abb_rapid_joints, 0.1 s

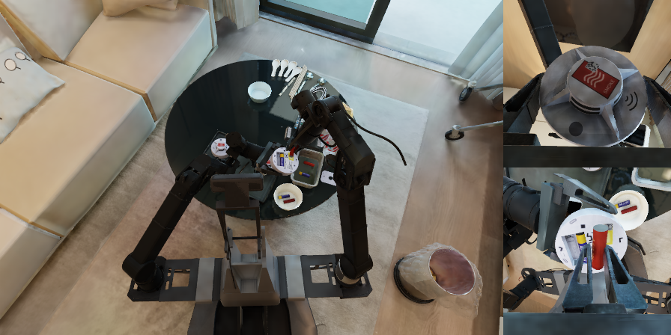R joints 24 117 -133 85 7 37, 344 -158 326, 10 28 -96, -22 -93 -29, 13. L joints -38 150 -94 -85 -78 156, 326 -132 269, -47 -87 16, 87 -49 -10, 96. Camera -144 -14 1129, 47 -1 -88, -2 -100 0
T_ROB_R: MoveAbsJ [24.3,116.7,-132.7,84.8,7.0,37.0], vmax, fine, tool0;
T_ROB_R: g_MoveTo 12.8;
T_ROB_L: MoveAbsJ [-38.0,150.3,-93.7,-84.9,-78.0,155.9], vmax, fine, tool0;
T_ROB_L: g_MoveTo 95.7;

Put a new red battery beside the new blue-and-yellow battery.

T_ROB_R: MoveAbsJ [29.1,115.8,-130.6,82.9,8.1,32.1], vmax, fine, tool0;
T_ROB_R: g_MoveTo 0.0;
T_ROB_L: MoveAbsJ [-38.0,149.9,-93.2,-85.1,-77.7,155.9], vmax, fine, tool0;
T_ROB_L: g_MoveTo 54.3;
